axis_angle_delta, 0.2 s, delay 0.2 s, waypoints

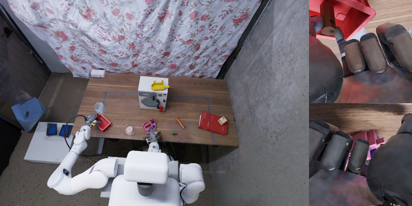R 366 45 14, 10 30 -95, -86 50 7, 73, tips -74 -120 233, -73 -208 232, -25 -141 141, -5 -144 132, 11 -151 128. L 451 471 61, 14 -16 -98, 80 60 1, 18, tips -67 150 214, -69 181 219, -35 149 125, -21 153 116, -2 162 108. Camera -126 -21 1383, 52 2 -86, 7 -100 2

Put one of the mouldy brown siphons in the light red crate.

right position: -0.4 -0.1 -0.6; rotation: -0.04 0.99 -0.10 1.2; gripper: 7.6; thumb: 0.0 0.0 0.0; index: 0.0 0.0 0.0
left position: -0.2 -0.1 -1.0; rotation: -0.55 0.73 -0.41 0.2; gripper: 3.2; thumb: -0.3 -0.5 0.2; index: -0.1 0.3 0.1
